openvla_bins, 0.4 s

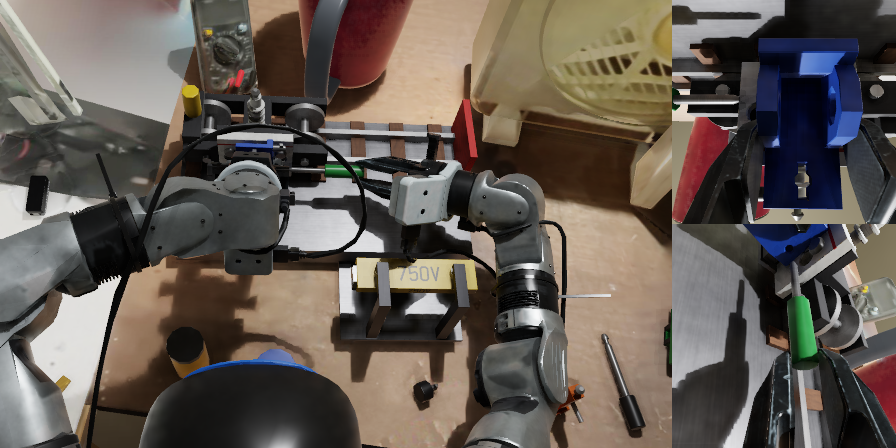R 31 -58 754, -90 -22 38, 11 -95 -30, 14. L -88 -61 717, -7 -30 95, -100 -3 -8, 39. Camera 716, 9 -46 -88

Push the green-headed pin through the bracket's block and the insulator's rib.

121 131 132 139 129 129 0 128 128 128 128 128 128 0
